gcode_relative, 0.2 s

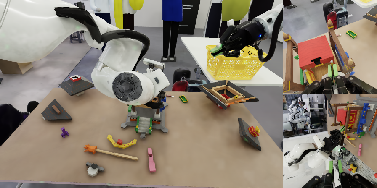R 481 -251 375, -17 86 -48, 9 -47 -88, 12. L 470 -25 185, 78 -24 -57, -30 -96 0, 6. Camera -101 18 577, 82 1 -57, 3 -100 2

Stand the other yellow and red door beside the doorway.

T2 G91 G1 X0.0 Y0.0 Z0.0 A0.0 B0.0 C0.0 S18.9
